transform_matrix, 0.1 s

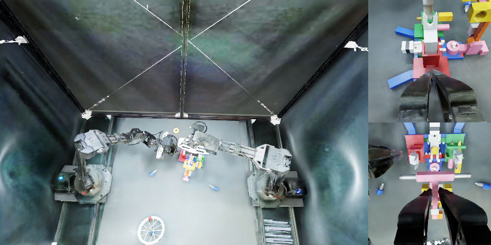R 134 -54 181, 1 3 -100, -25 -97 -4, 7. L 179 19 70, -19 -82 -53, -97 24 -2, 0. Camera -202 5 1269, 43 -2 -90, 2 -100 3
right matrix: 0.969 -0.245 0.011 0.134 -0.245 -0.969 0.034 -0.054 0.002 -0.036 -0.999 0.181; gripper: 0.007
left matrix: -0.139 -0.971 -0.194 0.179 -0.514 0.238 -0.824 0.019 0.846 -0.015 -0.532 0.070; gripper: 0.000

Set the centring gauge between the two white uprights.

right matrix: 0.970 -0.243 0.003 0.133 -0.243 -0.970 0.007 -0.056 0.001 -0.008 -1.000 0.163; gripper: 0.000
left matrix: -0.139 -0.970 -0.199 0.178 -0.512 0.242 -0.824 0.018 0.848 -0.013 -0.530 0.070
